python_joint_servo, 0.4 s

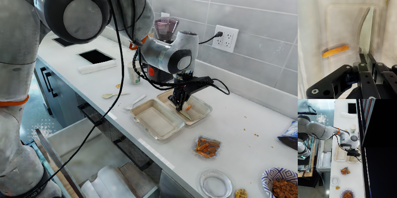R joints -22 27 15 -109 -9 135 -83, 625 -80 21, 0 0 -100, -99 15 0, 10. Camera 32 -481 576, 57 58 -58, 71 -70 0
arm.servo_j([-0.379, 0.478, 0.270, -1.896, -0.164, 2.357, -1.448])
arm.gripper.move(0.010)

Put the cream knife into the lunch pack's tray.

arm.servo_j([-0.370, 0.474, 0.263, -1.901, -0.169, 2.361, -1.435])
arm.gripper.move(0.000)
